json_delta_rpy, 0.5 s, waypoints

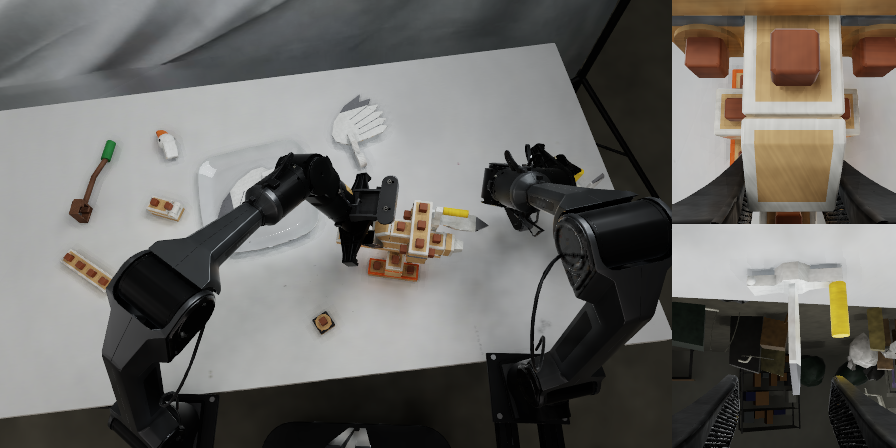R 321 -456 100, 17 -84 -52, 98 18 3, 48. L 274 -79 99, -13 -47 -87, -96 27 0, 31. Camera -20 -13 840, 40 1 -92, -11 -99 -6

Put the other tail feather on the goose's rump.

{"right": {"position": {"x": 5.5, "y": -1.6, "z": -0.7}, "rotation": {"roll": -1.0, "pitch": 1.6, "yaw": 1.0}, "grip": 0.50}, "left": {"rotation": {"roll": -0.1, "pitch": 0.0, "yaw": 0.0}, "grip": 0.00}}
